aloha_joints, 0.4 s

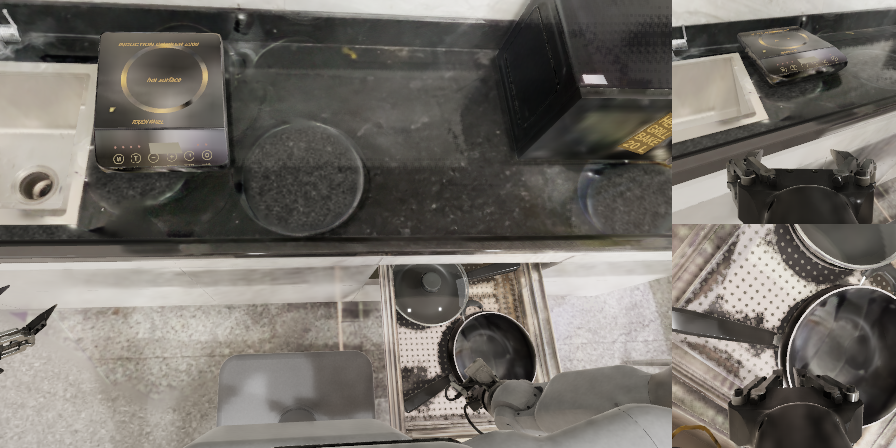R joints -117 -21 1 123 71 -10 27, 105 -429 -246, 8 -10 -99, 63 -77 13, 14. L joints 137 -51 -110 -123 -55 32 49, 290 443 92, 73 -32 -61, -38 -93 3, 88. Camera 152 2 846, 33 -10 -94, -4 -100 9
[2.394, -0.885, -1.913, -2.142, -0.964, 0.566, 0.849, 1.00, -2.044, -0.371, 0.016, 2.151, 1.243, -0.174, 0.480, 0.16]

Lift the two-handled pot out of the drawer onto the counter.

[2.394, -0.885, -1.913, -2.142, -0.964, 0.566, 0.849, 1.00, -2.075, -0.331, 0.061, 2.125, 1.225, -0.203, 0.472, 0.15]
